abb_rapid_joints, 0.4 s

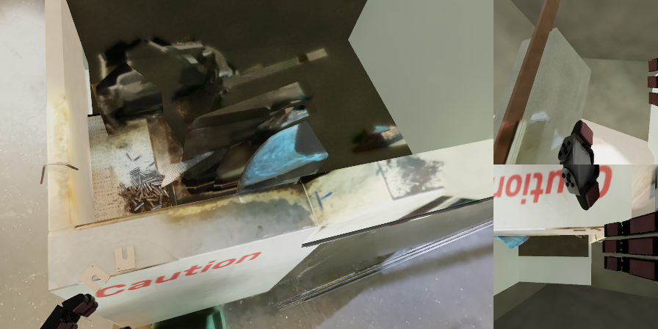R joints 111 -90 -146 -75 -14 -4 -59, 385 9 2, 61 26 -75, 65 38 66, 61, tips -27 90 163, -21 152 178, -27 175 155, -25 195 128. L joints 82 38 157 107 111 -53 127, 355 488 87, 79 1 -61, -61 -2 -79, 122, tips -34 -91 164, 69 -223 214, 64 -250 188, 61 -267 155. Camera 289 -115 700, 44 -25 -86, -26 -95 14
T_ROB_R: MoveAbsJ [110.5,-89.8,-146.4,-75.1,-14.3,-4.0,-58.9], vmax, fine, tool0;
T_ROB_R: g_MoveTo 60.8;
T_ROB_R: Set_thumb [-27.3,90.0,162.8];
T_ROB_R: Set_index [-21.3,152.4,178.4];
T_ROB_R: Set_middle [-27.4,175.2,154.7];
T_ROB_R: Set_ring [-25.3,195.4,128.1];
T_ROB_L: MoveAbsJ [81.9,38.1,156.5,107.0,110.8,-52.6,126.9], vmax, fine, tool0;
T_ROB_L: g_MoveTo 122.0;
T_ROB_L: Set_thumb [-34.4,-91.0,164.0];
T_ROB_L: Set_index [69.4,-222.8,214.1];
T_ROB_L: Set_middle [64.5,-249.8,188.4];
T_ROB_L: Set_ring [61.0,-266.7,155.0];

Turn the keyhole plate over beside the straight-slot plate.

T_ROB_R: MoveAbsJ [109.6,-90.5,-145.4,-72.3,-15.2,-6.8,-59.3], vmax, fine, tool0;
T_ROB_R: g_MoveTo 60.2;
T_ROB_R: Set_thumb [-27.6,89.8,163.2];
T_ROB_R: Set_index [-21.4,152.3,178.4];
T_ROB_R: Set_middle [-27.5,175.0,154.6];
T_ROB_R: Set_ring [-25.5,195.2,128.0];
T_ROB_L: Set_thumb [-34.3,-91.1,164.0];
T_ROB_L: Set_index [68.7,-222.7,214.0];
T_ROB_L: Set_middle [63.9,-249.6,188.4];
T_ROB_L: Set_ring [60.7,-266.7,155.0];
